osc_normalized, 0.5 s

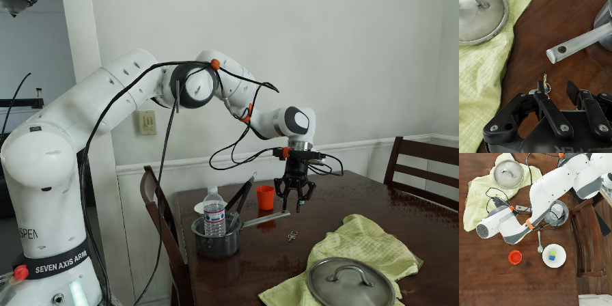R 620 -159 98, -48 -15 -86, -32 95 1, 41. Camera -107 -636 478, 68 70 -21, 71 -70 -5

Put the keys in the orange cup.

[-0.040, -0.015, -0.178, 0.005, -0.005, -0.008, 0.07]
